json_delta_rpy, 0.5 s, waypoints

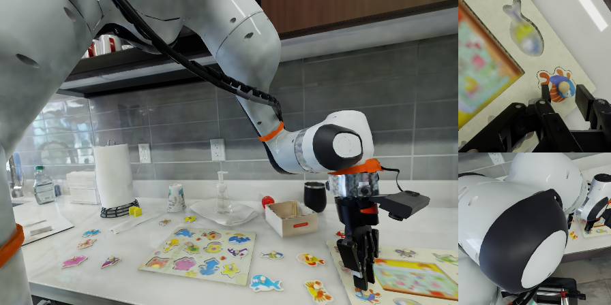R 418 -380 35, -19 -9 -98, -87 47 13, 29. Camera -8 -313 352, 88 46 -11, 46 -89 -7

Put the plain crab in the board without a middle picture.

{"arm": {"position": {"x": -17.3, "y": 48.0, "z": 23.2}, "rotation": {"roll": 2.5, "pitch": -4.7, "yaw": -15.6}}}
